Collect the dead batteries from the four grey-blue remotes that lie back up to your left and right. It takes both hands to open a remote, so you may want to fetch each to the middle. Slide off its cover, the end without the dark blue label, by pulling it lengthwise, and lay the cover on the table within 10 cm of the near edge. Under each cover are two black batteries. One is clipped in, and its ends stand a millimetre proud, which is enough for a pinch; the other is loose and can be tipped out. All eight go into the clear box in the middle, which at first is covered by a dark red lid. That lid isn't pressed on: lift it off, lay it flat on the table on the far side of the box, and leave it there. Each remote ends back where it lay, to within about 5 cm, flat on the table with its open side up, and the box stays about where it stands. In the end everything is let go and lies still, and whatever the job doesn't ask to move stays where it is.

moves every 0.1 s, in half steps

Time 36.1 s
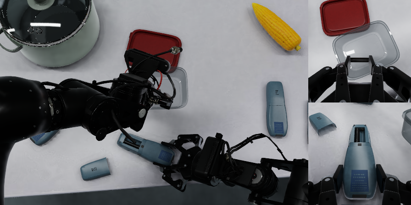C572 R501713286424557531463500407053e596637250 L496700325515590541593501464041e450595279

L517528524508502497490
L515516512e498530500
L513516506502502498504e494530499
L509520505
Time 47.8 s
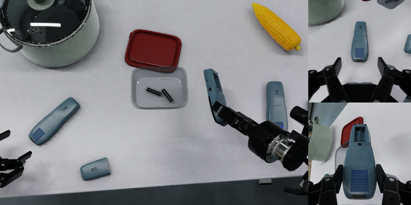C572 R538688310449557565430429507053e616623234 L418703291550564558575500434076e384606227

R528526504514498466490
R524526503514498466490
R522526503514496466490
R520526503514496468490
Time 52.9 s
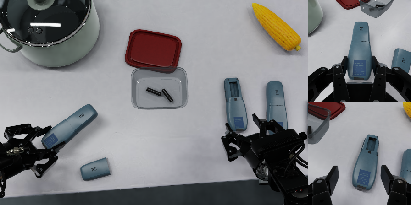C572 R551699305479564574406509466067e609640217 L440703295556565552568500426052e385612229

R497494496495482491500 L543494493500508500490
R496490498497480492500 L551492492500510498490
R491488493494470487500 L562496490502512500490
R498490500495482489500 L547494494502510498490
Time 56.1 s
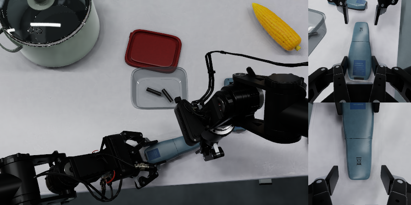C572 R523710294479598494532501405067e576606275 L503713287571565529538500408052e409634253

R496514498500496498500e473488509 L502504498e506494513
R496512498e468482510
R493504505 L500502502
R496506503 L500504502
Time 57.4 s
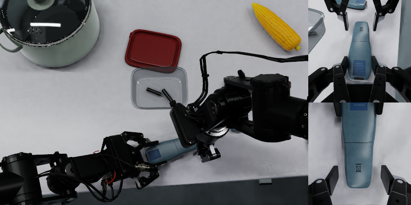C572 R522714294480598493534500406061e569604277 L504714287571564529538500407052e410634254

R500500500500498500460
R500500500500500500460
R500500502502500500460
R500500502502500500460
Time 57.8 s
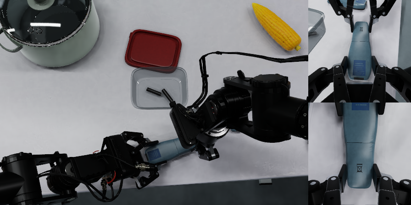C572 R522714294481598493535500406042e569604277 L504714287571564529538500407052e410634254

R500500502500500500460
R511500505
R521500509
R540492517
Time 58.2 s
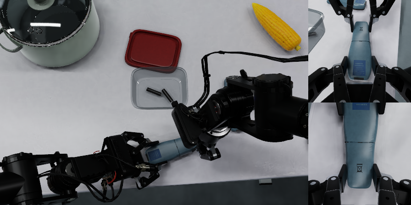C572 R524714294480598492536500407042e570604276 L504713287571564529538500407052e410634254

R557484525
R553476515502512500490
R542472499502520500490e529456494
R537480482500528500490e529460492
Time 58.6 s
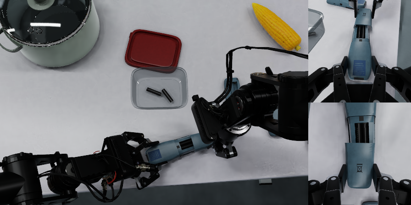C572 R533710295480598495526500403042e577599275 L504714287571564529538500407052e410634254

R531488480502534500490
R530498468500538500490
R531500466498540500490
R531500464498540502490
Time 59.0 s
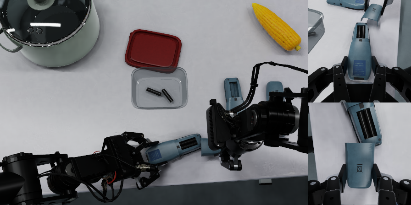C572 R539709289479598501499501400042e585596272 L504714287571564529538500407052e410634254

R533500466498540502490
R531502466498536500490
R524504471500530500490
R517504476498522502490
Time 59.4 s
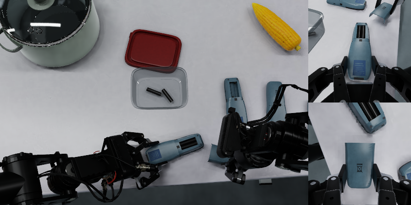C572 R544710283480598506475501403042e593598268 L504714287571564529538500407052e410634254

R512510487498512502490
R506514497
R502516496500504500490
R501516496
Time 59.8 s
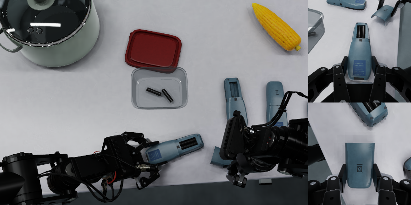C572 R545713282480598507471501404042e595600267 L504714287571564529538500407052e410634254

R499516496
R500514498500502500490
R502512498
R501506496
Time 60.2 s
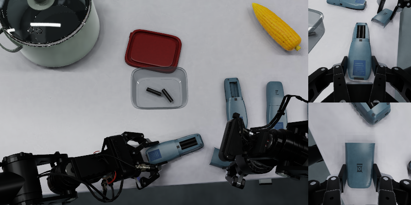C572 R546715282480598507470501405042e594602267 L504714287571564529538500407052e410634254

hold
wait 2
R498500498498500500514
R498498498498500500511
R500484502500500500509
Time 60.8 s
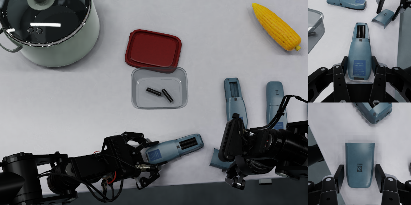C572 R545715281480598506470500405051e594601267 L504714287571564529538500407052e410634254

R500470502
R495454505500508500500
R491444509498514498500
R482462516497524496500
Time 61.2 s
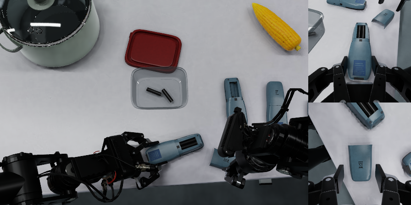C572 R544706282482598506462499407051e595597267 L504714287571564529538500407052e410634254

R473484521497532496500
R467498518495534493500
R466502514493536493500
R464502514493536495500
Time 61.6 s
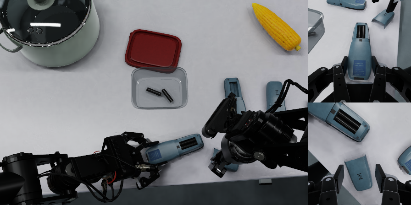C572 R538705286488599506438498421051e590599270 L504714287571564529538500407052e410634254

R464502514493536495500
R466500516493534493500
R464500516495534493500
R461500519495536493500
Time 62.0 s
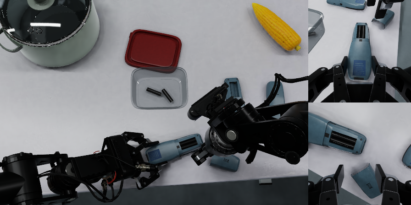C572 R532705289495600504419498441051e581601273 L504714287571564529538500407052e410634254

R462500517495536493500e431484521
R462502517495532495500e429480519
R465500520499526496500
R476502513499516496500
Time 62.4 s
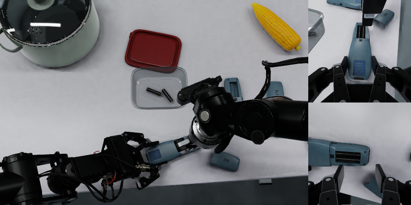C572 R526706292499600501408500461051e570600276 L504714287571564529538500407052e410634254

R486510502498506498500e463492505
R490514501e463486503
R489512505502502500500
R490510503
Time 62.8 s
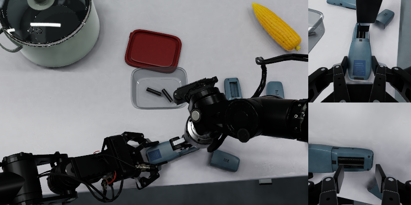C572 R524709293500600501407500464051e565599277 L504714287571564529538500407052e410634254

R492514497
R494514499498502500500e469494502
R494512499e467488502
R491500505
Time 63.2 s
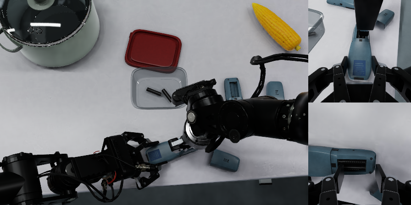C572 R524711292500600500406500465051e561599277 L504714287571564529538500407052e410634254

R494498501
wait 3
R498502500
hold
R500506500
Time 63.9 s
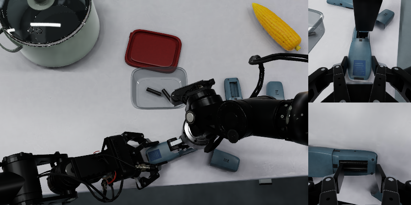C572 R523711292500600500406500465051e560598277 L504714287571564529538500407052e410634254

R500506500
R500506498e488496500
R500506500e488496500
R500500500
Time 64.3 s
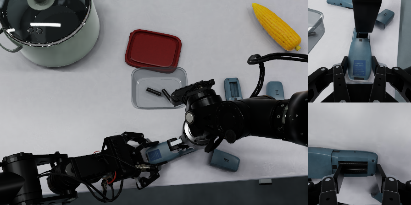C572 R523712292500600500406500465052e559598277 L504714287571564529538500407052e410634254

hold
R500498500
hold
R494500497
R489502495
R489502495
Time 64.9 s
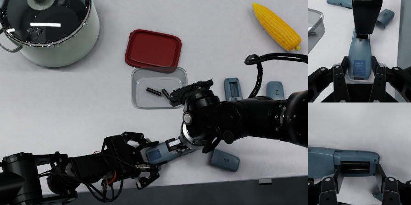C572 R522712292500600500406500465052e558598277 L504714287571564529538500407052e410634254

R489502495
R487502494
R487502494
R496502498
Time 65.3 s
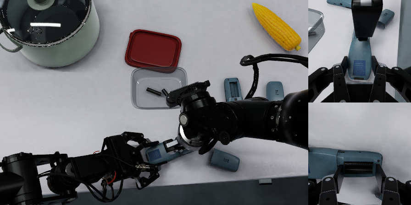C572 R521712292501600500406501465052e557598277 L504714287571564529538500407052e410634254

R498504498
R498504498
R499502496
R499502496
R498502498
R498502498
R498502498
R499502496
R499502496
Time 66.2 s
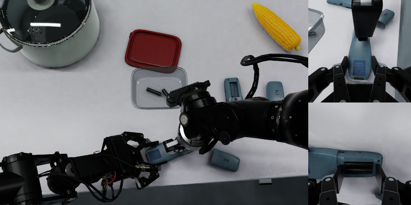C572 R521712292501600500406501465052e557599277 L504714287571564529538500407052e410634254

R498502498500502500482
R498502498498502500482
R502504498500500500488
R500500500
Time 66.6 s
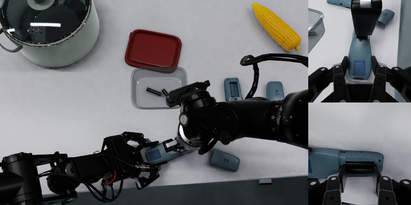C572 R521712292500600500406500465041e557598277 L504714287571564529538500407052e410634254

R500500500
hold
R500500500500500500514
hold
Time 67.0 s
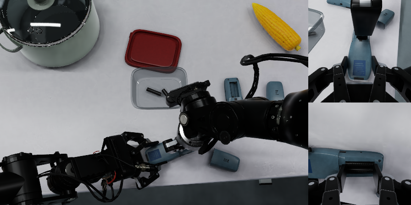C572 R521712292500600500406500465048e557598277 L504714287571564529538500407052e410634254

R500500500500500500496
R500500500500500500488
R500500500500500500492
R500498500500500500491
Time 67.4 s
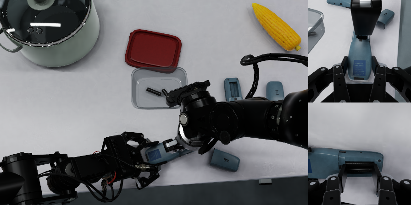C572 R521712292500600500406500465042e557598277 L504714287571564529538500407052e410634254

R498494500500500500491
R495478505504500501493
R494466513506500503500
R482452544515498506500
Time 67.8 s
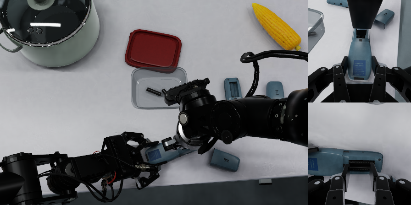C572 R519707294499600504406500465034e557595277 L504714287571564529538500407052e410634254

R473444569525498509500e497454494
R500500500500500500500
R500500500500500500500
R491494507
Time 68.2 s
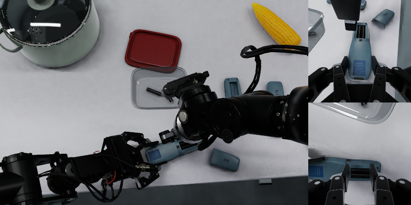C572 R517704298496600509407500465034e557592277 L504714287571564529538500407052e410634254

R492488513
hold
hold
hold
R509504495498500500518
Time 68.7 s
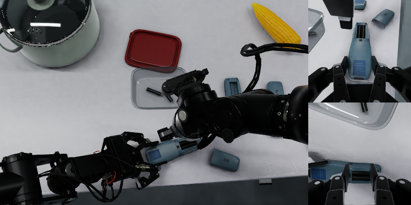C572 R516703299496599510407500464037e557591277 L504714287571564529538500407052e410634254

R515508490494500497518
R527520479489502495511
R531524476489502495500
R525520481490502497500
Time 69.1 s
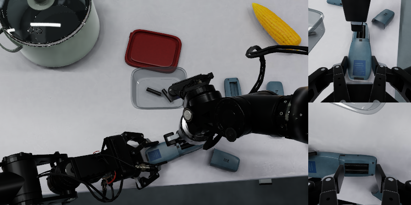C572 R521706295499600503406500465051e558593277 L504714287571564529538500407052e410634254

R516522488494500497500
R509524491496500498500
R505524489
R503516492
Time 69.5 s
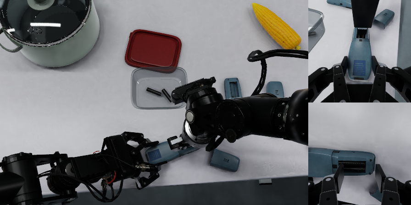C572 R523710293500600501406500465051e558596277 L504714287571564529538500407052e410634254

R495510493
R489508495
R487506494
R487504494
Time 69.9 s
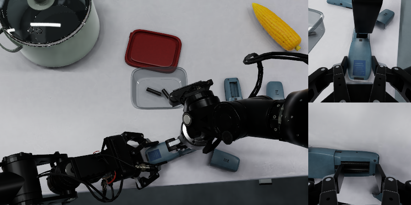C572 R522712292500600501406500465051e557597277 L504714287571564529538500407052e410634254

R485504494
R492504497
R498504498
hold
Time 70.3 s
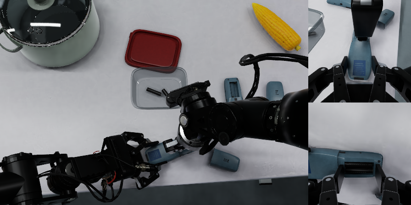C572 R521712292500600501406501465051e556597277 L504714287571564529538500407052e410634254

hold
hold
hold
R500502498
R500502500
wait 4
R500500500498500500482
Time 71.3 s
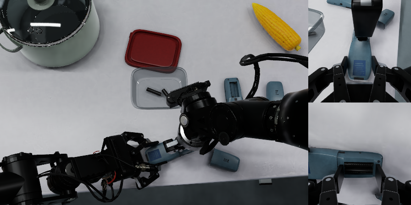C572 R521712292500600501406500465049e556598277 L504714287571564529538500407052e410634254

R500500500498500500482
R502502500500500500488
R504500499500500500493
R504498499500500498493
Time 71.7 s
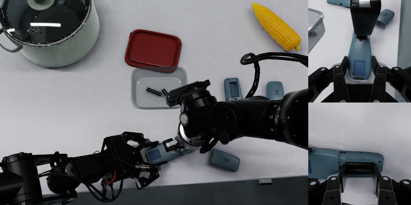C572 R521712292500600500406500465041e556598277 L504714287571564529538500407052e410634254

R504500499500500498493
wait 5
R502498500
R500498500
R500488502
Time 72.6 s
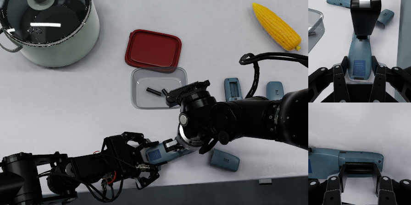C572 R521712292500600500406500465041e556597277 L504713287571564529538500407052e410634254

R498480504
R489464523508500503490
R483452540515500508490
R475452555521500511490
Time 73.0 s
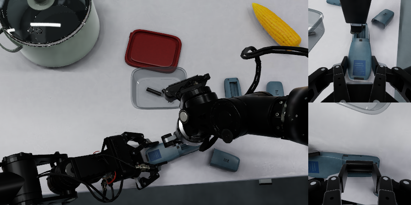C572 R519705296498600507407501464041e556592277 L504713287571564529538500407052e410634254

R470458565523500511490
R471468555521500509490
R470478559523500509490
R468486564525498511490
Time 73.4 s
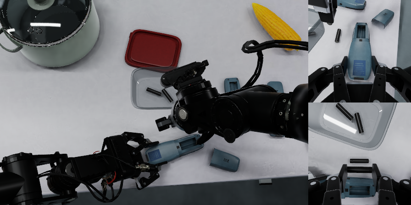C572 R514700309493597523407501464041e556590276 L504713287571564529538500407052e410634254

R469490556521498511490
R469496554519500510490
R466500562523498511490
R471500551519498508490
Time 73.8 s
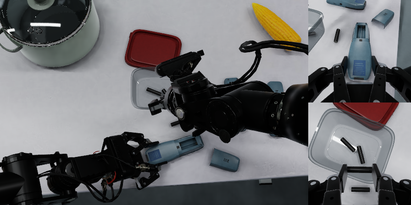C572 R508699321486592538407501463041e555593277 L504713287571564529538500407052e410634254

R479516538511500505490
R482524534509500505490
R484528528507500505490e502546502
R488516515e510536501
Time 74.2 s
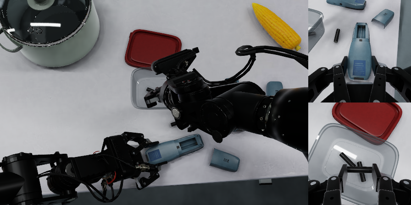C572 R505703327484589543407502462041e553599277 L504713287571564529538500407052e410634254

R495518507
R499518510
R497518508
R495516505
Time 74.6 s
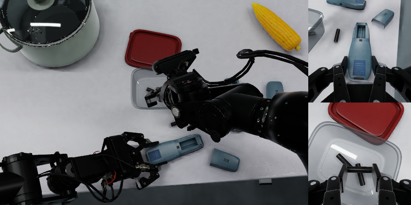C572 R506706329484589543407501463041e554604277 L504713287571564529538500407052e410634254

R493514505
R493512505e508528499
R495512505e510528497
R503514506
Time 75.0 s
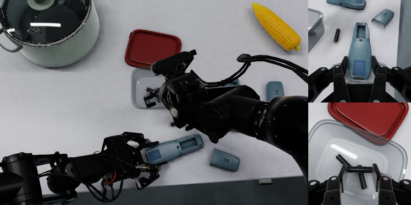C572 R505709329484589543407501463041e554608277 L504713287571564529538500407052e410634254

R501506506
R496500503
R494498501
R496498501
R496498501
R496498501
R496498501
R498498502
hold
